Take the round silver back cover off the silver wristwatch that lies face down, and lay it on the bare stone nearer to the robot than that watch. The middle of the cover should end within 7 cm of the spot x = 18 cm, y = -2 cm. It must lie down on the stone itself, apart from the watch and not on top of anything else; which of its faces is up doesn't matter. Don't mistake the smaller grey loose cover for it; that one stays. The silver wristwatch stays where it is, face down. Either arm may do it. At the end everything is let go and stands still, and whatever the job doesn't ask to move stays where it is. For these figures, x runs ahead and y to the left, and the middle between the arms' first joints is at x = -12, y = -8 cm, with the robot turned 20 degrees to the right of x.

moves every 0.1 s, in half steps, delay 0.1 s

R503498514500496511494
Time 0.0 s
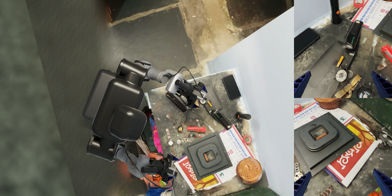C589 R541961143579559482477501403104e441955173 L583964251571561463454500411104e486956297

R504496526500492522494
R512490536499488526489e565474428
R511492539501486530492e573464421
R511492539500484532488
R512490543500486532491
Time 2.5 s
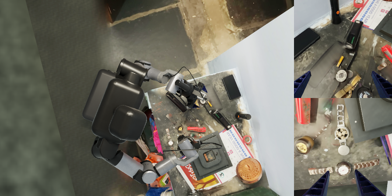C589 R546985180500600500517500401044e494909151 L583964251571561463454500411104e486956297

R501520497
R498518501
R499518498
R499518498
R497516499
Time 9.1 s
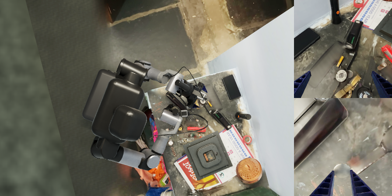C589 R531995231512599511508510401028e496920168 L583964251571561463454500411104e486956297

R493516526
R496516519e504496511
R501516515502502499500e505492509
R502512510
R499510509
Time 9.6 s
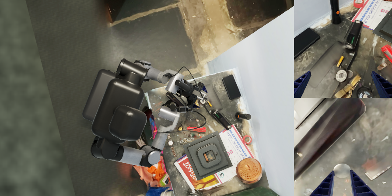C589 R530999237513599511506511401028e497921173 L583964251571561463454500411104e486956297

R502508510
R501510508502502499500
R500506504
R498508501e506490500
R502508499e507486502
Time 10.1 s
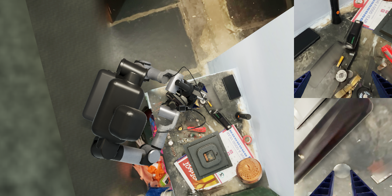C589 R530999239513598513506512401028e497922174 L583964251571561463454500411104e486956297

R505504496
hold
hold
hold
R502500499499500498514
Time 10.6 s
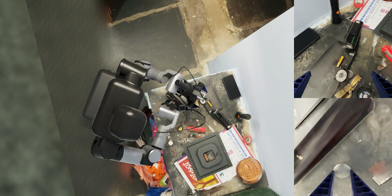C589 R530999239513598512506512401028e497921174 L583964251571561463454500411104e486956297

R502500499500500500513
R500500500500500500508
hold
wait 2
R497478497
R493456494
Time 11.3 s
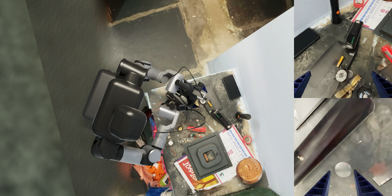C589 R530999239513598512505511401040e497920173 L583964251571561463454500411104e486956297

R486438492503500486500
R475432490506500472500
R455438487509498467500
R441446486509498467500
R457472493504496483500
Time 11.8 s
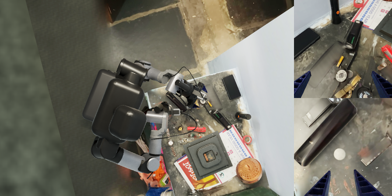C589 R525987235534593514505513401040e496917162 L583964251571561463454500411104e486956297

R480492503503494497500
hold
hold
hold
hold
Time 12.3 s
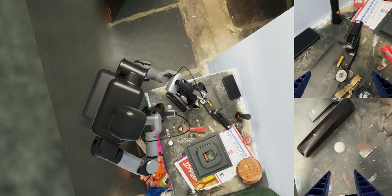C589 R521985234538591516508515401040e495917159 L583964251571561463454500411104e486956297

hold
hold
hold
hold
hold
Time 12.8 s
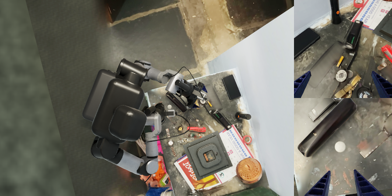C589 R521985234538591517508515401040e494917159 L583964251571561463454500411104e486956297

hold
hold
hold
hold
hold
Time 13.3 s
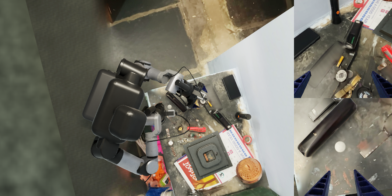C589 R521985234538591517508515401040e494917159 L583964251571561463454500411104e486956297

done
